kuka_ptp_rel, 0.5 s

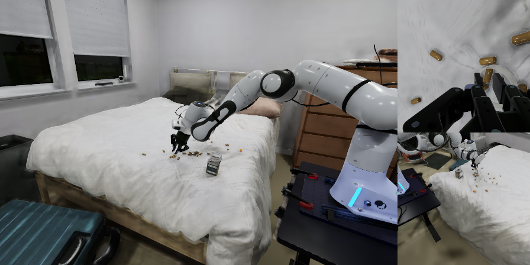R joints -13 71 13 -67 -27 163 -78, 845 -35 49, 46 -1 -89, -89 2 -46, 20. Camera 172 800 564, 49 -80 -35, -84 -53 4

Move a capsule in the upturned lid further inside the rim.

PTP_REL {A1 -0.07, A2 -1.19, A3 -0.10, A4 -1.40, A5 0.01, A6 0.20, A7 0.24}
GRIP(20.3)
